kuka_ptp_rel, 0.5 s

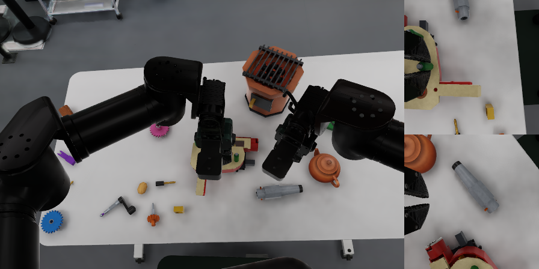R joints -72 -46 86 -101 20 0 79, 444 -152 92, 3 -1 -100, 55 84 1, 10. L joints -83 21 -95 -75 -11 -39 -79, 424 31 102, -11 0 -99, 7 100 -1, 13. Camera 155 -3 854, 42 9 -90, 3 -100 -9

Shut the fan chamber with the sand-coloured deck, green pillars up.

R: GRIP(10.1)
L: PTP_REL {A1 0.90, A2 -1.12, A3 -0.44, A4 2.65, A5 -1.47, A6 -1.26, A7 1.58}
L: GRIP(0.0)
